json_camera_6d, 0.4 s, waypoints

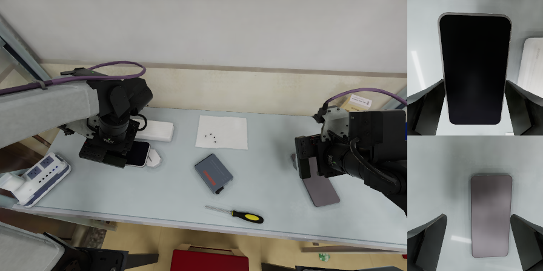R 295 69 512, -5 -11 99, 98 -19 2, 87. L -227 45 539, -43 40 81, 13 -86 50, 78. Camera 560, -3 -52 -85
{"right": {"position": [0.295, 0.069, 0.512], "rotation": [-0.187, -0.975, -0.121, 0.981, -0.191, 0.023], "gripper": 0.087}, "left": {"position": [-0.227, 0.045, 0.539], "rotation": [-0.891, -0.323, -0.319, 0.133, -0.858, 0.497], "gripper": 0.078}}

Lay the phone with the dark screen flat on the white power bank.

{"right": {"position": [0.320, 0.088, 0.513], "rotation": [-0.168, -0.981, -0.102, 0.982, -0.176, 0.071], "gripper": 0.087}, "left": {"position": [-0.226, 0.042, 0.539], "rotation": [-0.889, -0.325, -0.322, 0.137, -0.860, 0.492], "gripper": 0.037}}
